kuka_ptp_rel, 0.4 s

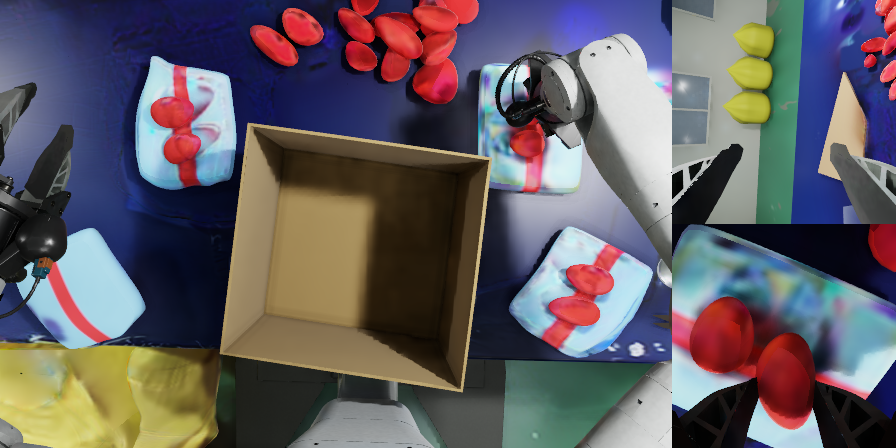R joints 0 -50 -24 -67 9 0 68, 503 -265 78, 1 0 -100, 91 41 0, 36. L joints 80 -16 -127 -125 0 26 -75, 424 307 522, 88 -21 -43, -45 -7 -89, 72. Camera 336 -9 1098, -2 6 -100, 2 -100 -6

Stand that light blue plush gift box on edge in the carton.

R: PTP_REL {A1 11.95, A2 10.35, A3 2.59, A4 -14.20, A5 -1.84, A6 -4.54, A7 4.37}
R: GRIP(0.0)
L: PTP_REL {A1 -1.22, A2 25.43, A3 11.16, A4 7.09, A5 -19.40, A6 -16.10, A7 14.31}
L: GRIP(82.2)
